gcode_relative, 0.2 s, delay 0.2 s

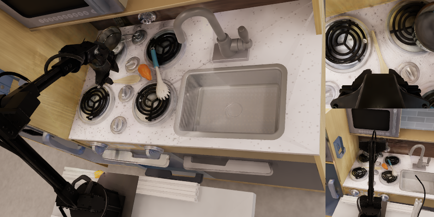R 349 68 128, 8 33 -94, 97 -25 -1, 31. Camera -7 -500 767, 32 49 -81, 17 -87 -46

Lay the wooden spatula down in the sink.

G91 G1 X4.1 Y6.4 Z-8.6 A-0.7 B0.1 C2.1 S30.7
